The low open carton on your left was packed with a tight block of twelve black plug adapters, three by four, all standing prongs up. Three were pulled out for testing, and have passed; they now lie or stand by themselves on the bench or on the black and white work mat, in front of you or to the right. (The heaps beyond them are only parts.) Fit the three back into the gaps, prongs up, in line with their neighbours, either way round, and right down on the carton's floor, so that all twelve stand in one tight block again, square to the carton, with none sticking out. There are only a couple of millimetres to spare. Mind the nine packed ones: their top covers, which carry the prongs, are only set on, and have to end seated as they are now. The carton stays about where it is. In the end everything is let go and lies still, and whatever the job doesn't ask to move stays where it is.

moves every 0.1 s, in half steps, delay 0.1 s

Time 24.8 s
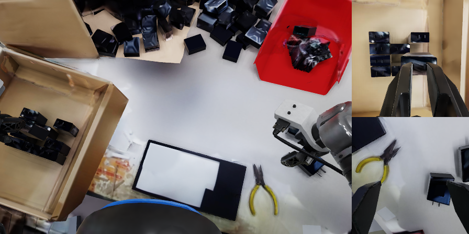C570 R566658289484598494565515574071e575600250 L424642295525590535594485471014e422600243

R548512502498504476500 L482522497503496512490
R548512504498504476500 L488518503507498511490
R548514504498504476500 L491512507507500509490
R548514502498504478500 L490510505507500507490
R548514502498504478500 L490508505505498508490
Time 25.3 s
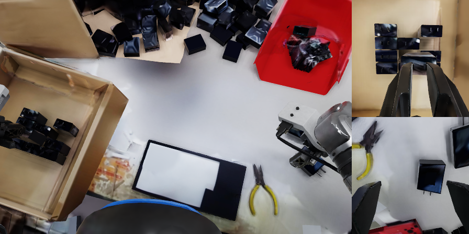C570 R573662289496600491568509573071e574601252 L422648294518592536596492472014e421602241

R546514502498504478500 L490510503504498506490
R536508503499502484500 L492502505504498504490
R530508502499502488500 L492498503
R528512502499502488500 L494494502
R526516502501502488500 L496496500
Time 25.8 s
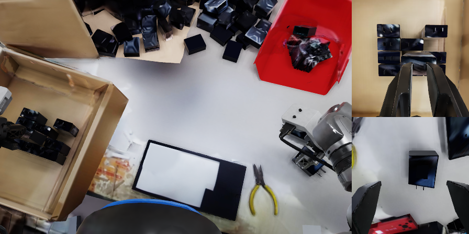C570 R578665290504599489569505572071e572603254 L421650294516591538596495471014e421604240

R528516500501502488500 L496496500
R528514498499502490500 L494496500
R526514498499500490500 L494496500
R524508496499500490500 L494496500
R522508496499502492500 L494496500
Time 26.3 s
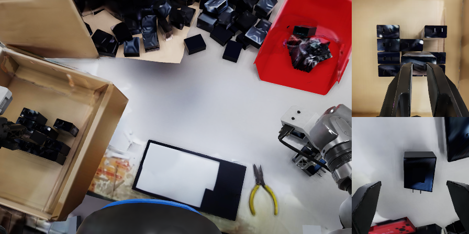C570 R579668290507599490569503573071e571605255 L421650294516591538596495471014e421604240

R520510496499502492500 L494496500
R520512496499502492500 L494496500
R520510496499502492500 L494496500
R520508494500502494500 L494496500
R520508494500502494500 L494496500
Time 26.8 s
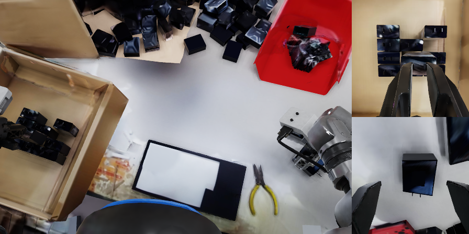C570 R580671290507599490569503573071e570607255 L421650294516591538596495471014e421604240

R518506497500500494500 L494496500
R518506499499500492500 L494496500
R518506497499502492500 L496498500
R520506494499502492500 L496498500
R520506494500502494500 L496496500
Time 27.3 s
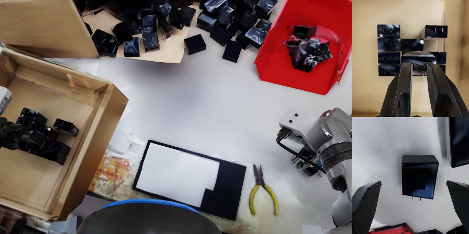C570 R580673290507599489569503573071e569608255 L421650295516591538596495472014e421604240

R518508497500500494500 L496498500
R518508497500502494500
R518506497499502492500 L496498500
R520506494499502492500
R518504495500500494500
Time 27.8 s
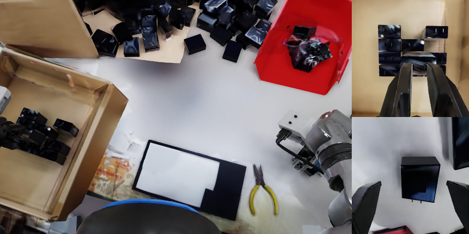C570 R580674290507599490569503572071e569609255 L421650295516591538596495472014e421604240

R518502495500500494500
R518500497500502494500
R518498497499502492500
R518498497499502492500
R516498497500500494500
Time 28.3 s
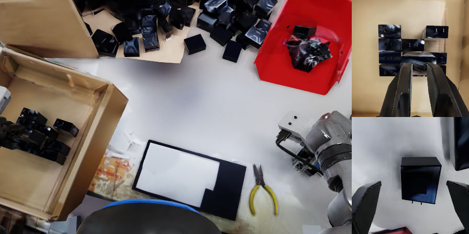C570 R580675290507599490569503573071e569609255 L421650295516591538596495472014e421604240

R518498497500502494500
R518498497500502494500
R518498497499502492500
R516498497499500492500
R516498497500500494500
R518498497500500494500
R518498497500502494500
R518498495499502492500
R518498495499502492500
R518498495499502492500
R518496497500502494500
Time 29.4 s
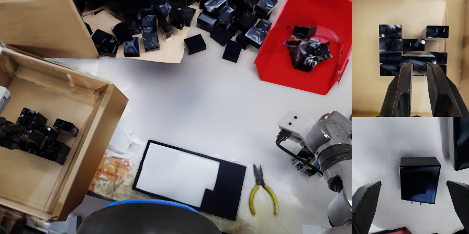C570 R580675290507599490569502572071e569610255 L420650295515591538596496472014e421604240

R518496497500500494500
R518498497500500494500
R518498497499502492500
R518496495499502492500
R518498495498502494500
R516498497500500494500
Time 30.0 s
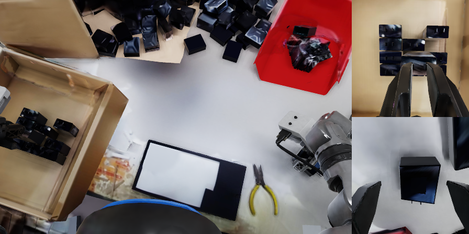C570 R580675290508599490569502572071e569610255 L420650295515591538596496472014e421604240

R518498497500502494500
R516496497500500494500
R518496497499502492500
R518496497499502492500 L500506500500500502490
R518496497500502494500 L498512500502502506490
R518496497500500494500 L500512500
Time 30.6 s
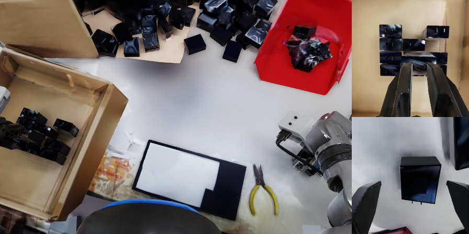C570 R580675290507599490569502572071e569610255 L420650295514591538596497472014e421604240

R518496497500500494500 L504514502504504502490
R518496497499500492500 L506518502504502502490
R518496497499502492500 L506516500
R518496497499502492500 L506510502
R518496497500502494500 L506508502502502500490
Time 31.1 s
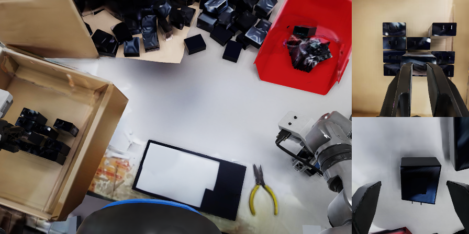C570 R580675290507599490569502572071e569610255 L419652294511591540596501472014e421605239

R518498497500500494500 L506510500
R518498499500500494500 L508510499
R518496497500500494500 L508508501
R518496497499502492500 L508508499
R518496497499502492500 L506506500
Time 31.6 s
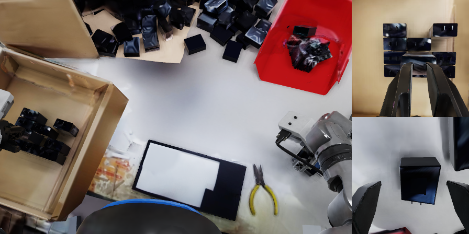C570 R580675290507599490569502573071e569610255 L419653295510591541596502471014e421605239

R518498497499502492500 L506506500
R516498497500500494500 L506506500
R516498497500500494500 L506506500
R516496497500500494500 L506506500
R518496497500502494500 L504506500
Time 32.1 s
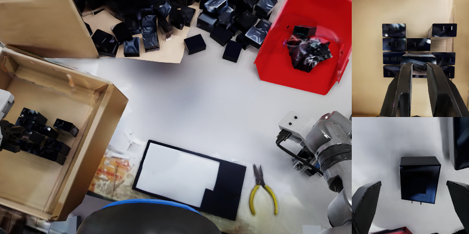C570 R580675290507599490569502572071e569610255 L419653295511591541596502471014e421606239

R518498497500502494500 L504504500
R518498497499502492500
R516498497500500494500
R516496497500500494500
R516498497500500494500
R518498495497502492500
R518498497499502492500
R518498497499502492500
R518496497500500494500
R518496497500502494500
R518496497500500494500
R518496497499502492500
R518496497499502492500
R520496496499502492500
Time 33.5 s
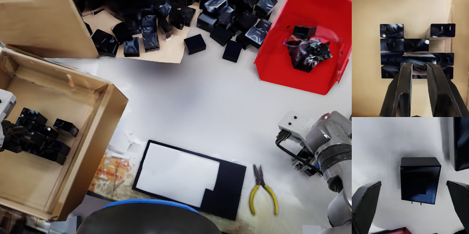C570 R580675290507599490569502573071e569610255 L420653295512591541596501471014e421606239

R518496497500500494500
R518496497500500494500
R518496497500502494500 L500502500
R518498497499502492500 L500506500
R518498497499502492500 L500508500
R518498497500500494500 L498510500
R516498497500500494500 L498510500
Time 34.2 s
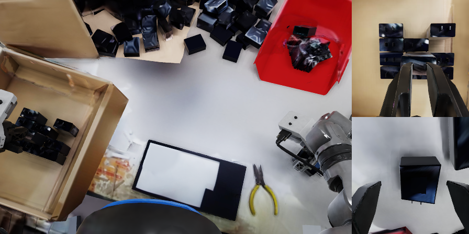C570 R580675290507599490569502572071e569609255 L420654295512591541596501471014e421607239

R516496497500500494500 L498510498
R518496497500502494500 L498510498
R518496497500502494500 L498510500
R518498497499502492500 L498510502
R518498497499502492500 L498510500
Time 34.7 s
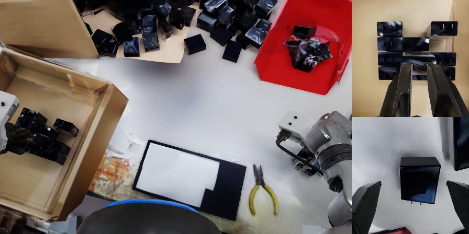C570 R580675290507599490569502573071e569609255 L420656294512591541596501471014e421608239

R518498497500502494500 L498512500
R516498497500502494500 L498514500
R516498497500500494500 L498518500
R516498497500502494500 L498518500
R516498497498500494500 L498512500
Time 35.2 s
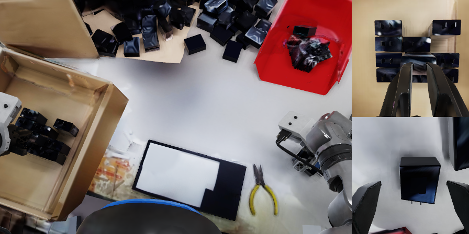C570 R580675290507599490569502573071e569609255 L420659295512591541596501471014e422609239

R516498497498502494500 L498512500
R516496497499500492500 L498514500
R516496497499500492500 L500514500
R518496499499500492500 L498514500
R520496496499502492500 L498516500
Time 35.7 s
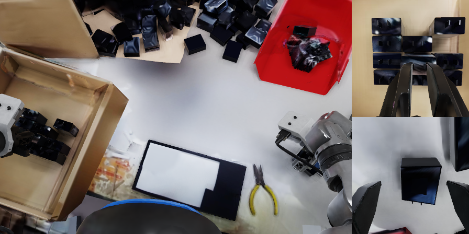C570 R580675290507599490569503573071e569610255 L420662295512591541596501471014e422611239

R518496497500502494500 L498514500
R516496497500500494500 L498514500
R518496497499502492500 L500516500
R518496499499502492500 L500514500
R518496497500502494500 L500514500
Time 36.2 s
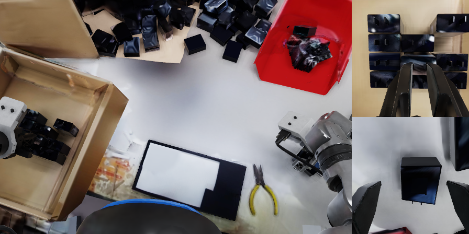C570 R580675290507599489569503572071e569610255 L420665295512591541596501471014e423613239

R518496499500500494500 L498516500
R516496499500500494500 L498514500
R518496499499502492500 L498510500
R518496497499502492500 L500508502
R518496499499500492500 L500506502
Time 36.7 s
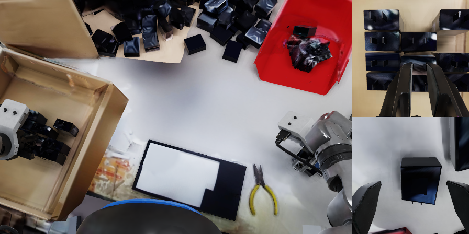C570 R580675290507599490569503573071e569610255 L420668294511591541596501471014e423614239

R518496499500500494500 L500500500
R518496499500500494500 L500500500
R518496499500500494500
R518496499499502492500
R518496497499502492500
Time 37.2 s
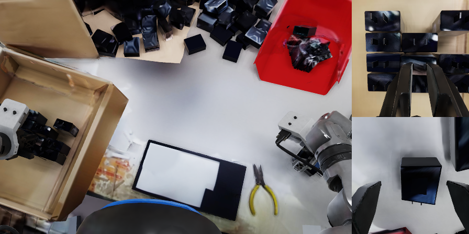C570 R580675290507599489569503573071e569610255 L420668295511591541596501471014e423614239

R518500499499502492500 L500500500500500500514
R520504498501500492500 L500500500500500500513
R524510498499502492500 L500500500500500500510
R526516498499502492500
R528516496499502490500 L502488500
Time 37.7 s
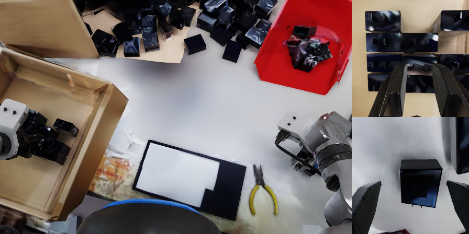C570 R580677290507599489569503572071e568611256 L419668295511591541596501471026e423614239

R526514498499502490500 L502476500
R526512496499502490500 L500468500
R524510494499502490500 L498464500500500500510
R524506496499500490500 L500464500500500498510
R520504494497500492500 L504464502502500496506
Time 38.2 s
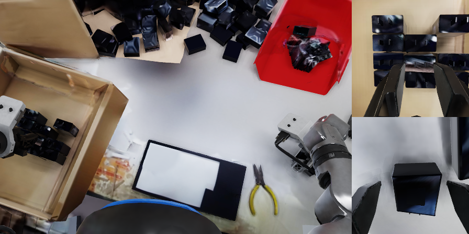C570 R582680290508599490570501572071e566613257 L419663295510591541596502471032e422612239

R521500492497500492500 L511462507504500494500
R522496494497500492500 L513460509505500492500
R520496494499500492460 L515462509505498488500
R520496494499500492460 L517464513507498485500
R518496495499500492460 L519466515507498485500
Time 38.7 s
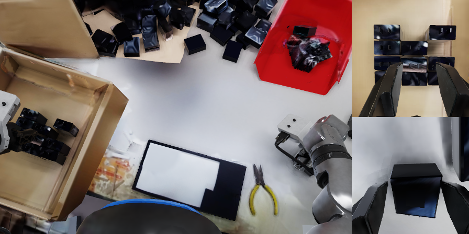C570 R582681290508599490570501572050e565613257 L422657296516589543596497472036e422609239

R518498495497500492460 L519466515509498485500
R518498495497500492460 L513474509505498490500
R520498494497500492460 L515474509507500487500
R518496495497500492490 L519474511507500485500
R518496495497500492490 L523470514509500481500
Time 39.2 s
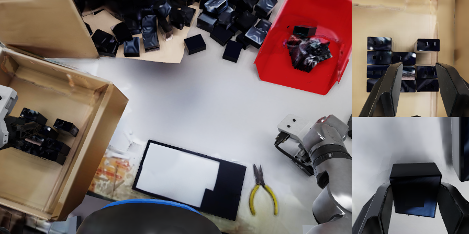C570 R582681290509599490570501572042e565613257 L425652298524585547595489472036e422609239

R518498495497500492490 L521474512507498483500
R518498495499500492490 L523476512509498481500
R518496495499500492490 L527476514510500479500
R516496495498500494490 L525478514508500479500
R518490495498500494490 L525482512509500481500
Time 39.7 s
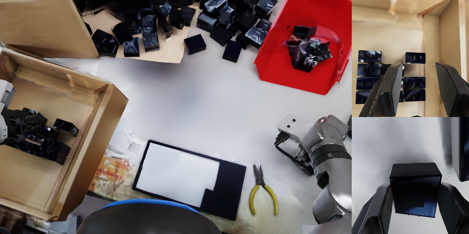C570 R582681290509599490570501572042e565613257 L430647301533579552594479472036e422609240

R518484495498500494490 L525480512509500481500
R516474499500500494490 L525482510509500481500
R512468499 L523484508507500483500
R510468499 L519486509505500486500
R502470506504502500490 L515488507503500488500
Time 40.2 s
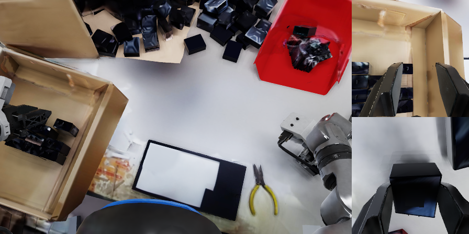C570 R583678290510599490570501572042e567611256 L434645303541573555591471471036e422611240

R497472510506502504490 L515490507503500490500
R495470514509504507490 L516490505503502490500
R493470515507504507490 L516488505505502490500
R495472514506504505490 L514488505505500490500
R493474515508504505490 L515488507505502490500
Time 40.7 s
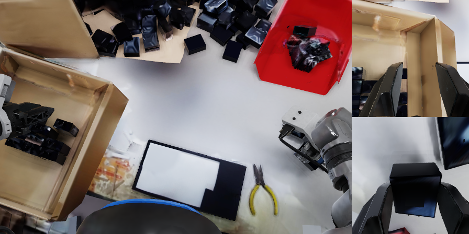C570 R580672292503600494570502571042e570608255 L436643304545569557589466471036e423612241

R491474515509504507490 L514490505503502490500
R489474517511504509490 L514492505503502490500
R489476517511504511490 L516490505505502490500
R491476517509504509490 L517488507505502490500
R491480515509504509490 L519486509507502487500
